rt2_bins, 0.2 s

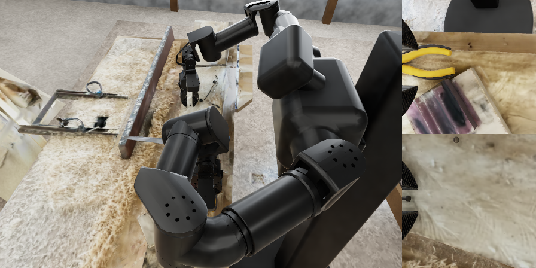R 359 -438 15, 1 0 -100, 96 28 1, 25. L 240 73 103, 2 -17 -98, 100 7 0, 42. Camera 202 581 885, 7 -69 -72, -99 -10 0

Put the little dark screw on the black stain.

0 128 128 126 128 128 128 193 128 128 128 128 128 128 153
